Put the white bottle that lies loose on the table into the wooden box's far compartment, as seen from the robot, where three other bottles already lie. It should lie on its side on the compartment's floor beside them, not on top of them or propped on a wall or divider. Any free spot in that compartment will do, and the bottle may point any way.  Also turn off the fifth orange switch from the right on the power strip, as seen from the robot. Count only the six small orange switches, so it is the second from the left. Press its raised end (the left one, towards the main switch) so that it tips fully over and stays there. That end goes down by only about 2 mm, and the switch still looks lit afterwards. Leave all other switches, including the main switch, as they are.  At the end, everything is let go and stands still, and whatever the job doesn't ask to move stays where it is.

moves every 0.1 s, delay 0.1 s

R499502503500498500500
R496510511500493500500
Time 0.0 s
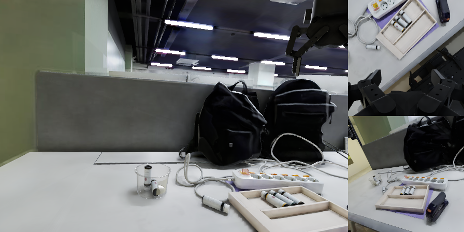C506 R576479343498600502586502449085

R492521524500484500500
R485536538500474499500
R477553549499464499500
R467570557499454499500
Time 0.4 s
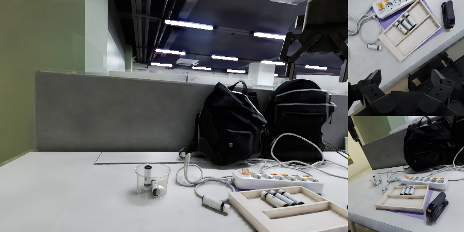C506 R574483348498600503591502459085

R456586560499447499500
R446600559499441499500
R455582543499453499500
R449589536499451499500
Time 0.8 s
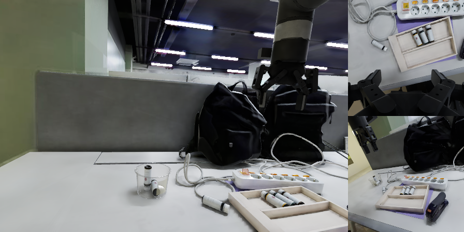C506 R563504365498600502600501506085

R445596527499450498500
R438606521499446498500
R435611512499444498500
R449587505499456499500
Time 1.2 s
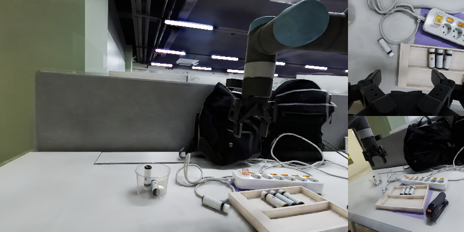C506 R550526372499600501589500546085

R452583498499459499500
R458575492499463499500
R462568490499467499500
R470555489499474499500
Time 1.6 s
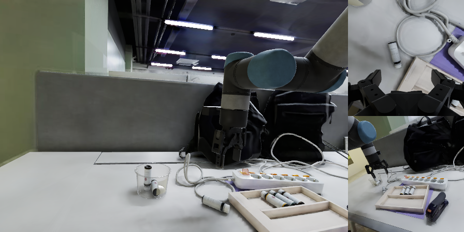C506 R539545373500600501568500573085

R480538490499482499500
R489523492499489499500
R495513494499494500500
R498508495499497500500
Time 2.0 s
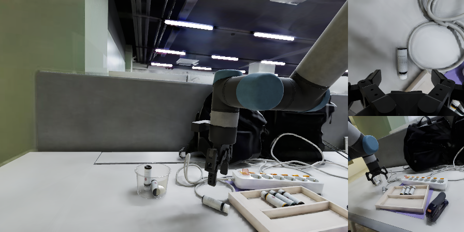C506 R534553372500600501558499582085

R499505495
R500504495
R500504496
R500503497
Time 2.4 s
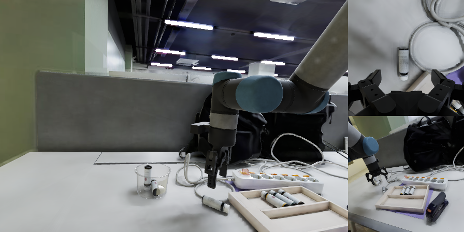C506 R534554371500600500556500583085

R500501498
hold
hold
hold
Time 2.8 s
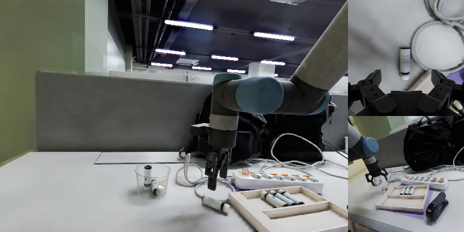C506 R534555370500600500556500583085

hold
R501504498500501500460
R503509496500501500460
R503513494500501500460
R504517494500501500460
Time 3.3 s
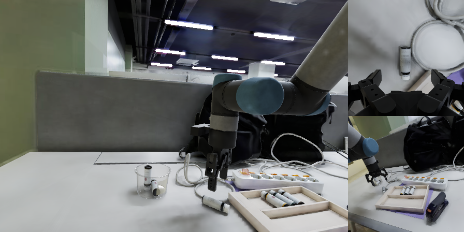C506 R534556369500600500556500583069

R504520495500501500463
R504519496500501500478
R503516498500501500487
R503513499500501500489
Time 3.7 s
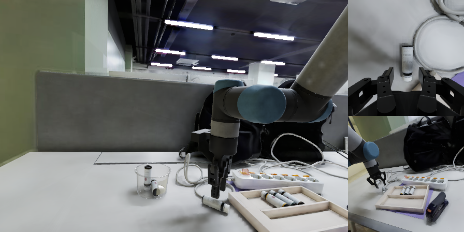C506 R534560368500600500557500582033

R502512500
R502512500
R502515500
R502517501
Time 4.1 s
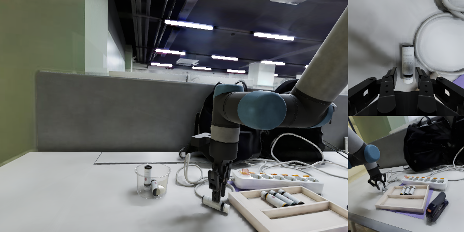C506 R535563368500600500557500582032

R502518501
R501519501
R501516501
R501514501
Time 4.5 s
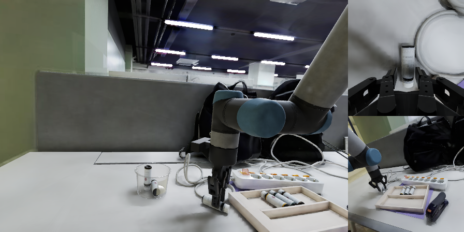C506 R535567368500600500557500582032

R501510501
R501507500
R501504500
R501502500
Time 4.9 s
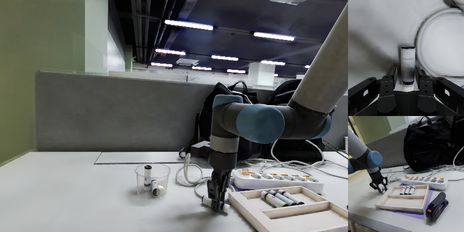C506 R535569368500600500557500582032

R501501501500500500468
R501501501500500500468
R501501501500500500468
hold
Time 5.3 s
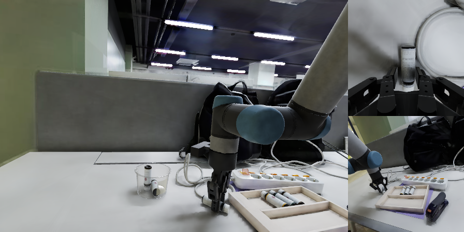C506 R535569368500600500557500582027

R501501501500500500478
R501500500500500500478
R501500500500500500478
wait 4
R501494499
R500488499
R500483499
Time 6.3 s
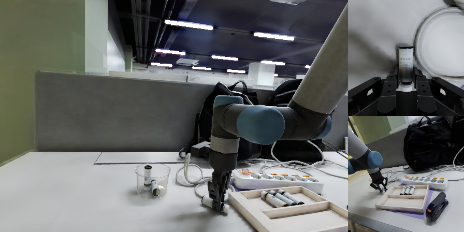C506 R535569368500600500557500582022

R500481500
R500478501
R500476502
R499474503
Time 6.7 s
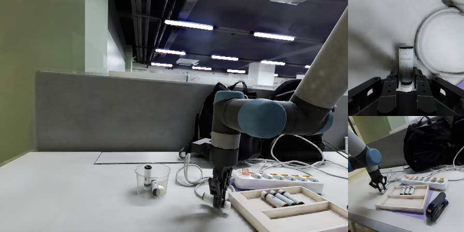C506 R535565367500600499557501582022

R499473503
R499472504
R499476504
R499482504
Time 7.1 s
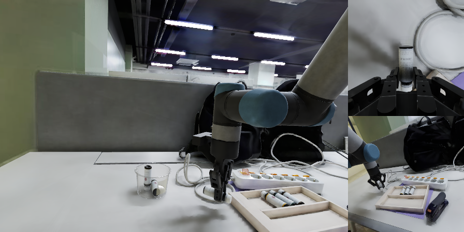C506 R535561367500600499557501582022

R499487504
R499491503
R499493503
R499495503
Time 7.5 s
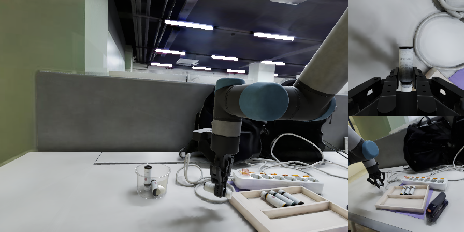C506 R535558367500600499557501582022

R499496503
R499497503
R499498502
hold
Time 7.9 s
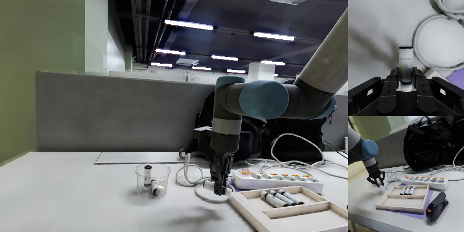C506 R535557368500600500557500582022

hold
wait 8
R508502501500505500490
R527503504500517500490
R552505508499532500490
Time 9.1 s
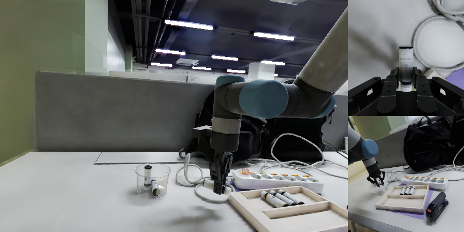C506 R535556368500600500558500581022

R577506510499548500490
R592507508500557500490
R594506505500559500490
R579505502500550500490
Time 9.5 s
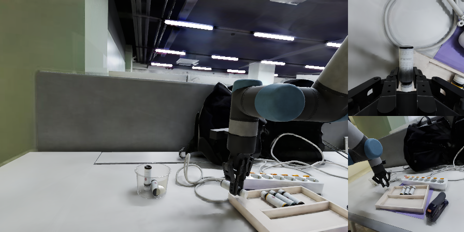C506 R551558370500600499582500558022

R555503500500535500490
R534501499500521500490
R518500499500511500490
R510500499501505500490
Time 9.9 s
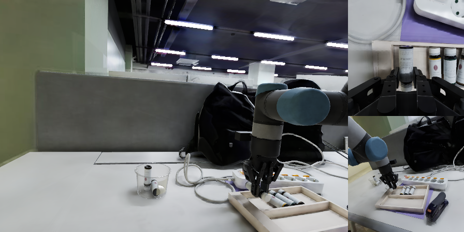C506 R566559371500600499596500527022

R505499500
R503499500
R502499500
hold
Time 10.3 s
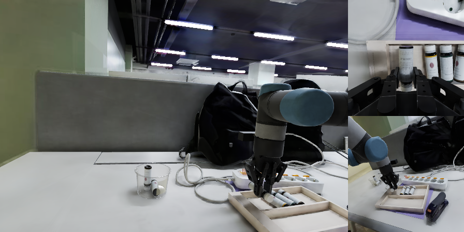C506 R567559371500600500597500525022

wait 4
R499501500
R499502500
R499504500
R499507500
R499509499
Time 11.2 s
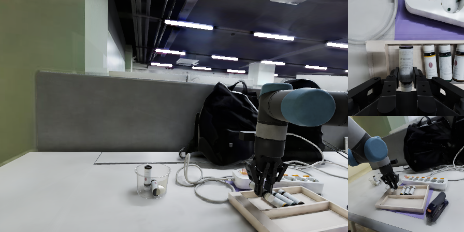C506 R568559371500600501597500524022

R499511499
R499511499
R499511499
R499511499
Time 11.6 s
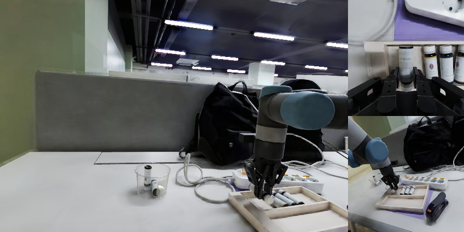C506 R568561371500600501597500524022

R499510499
R499510498
R499509498
R499508498
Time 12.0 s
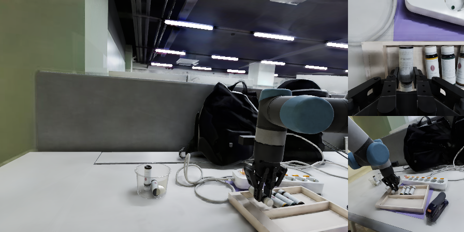C506 R568563371500600501597500524022

R499508498
R499507499
R499507499
R499506499
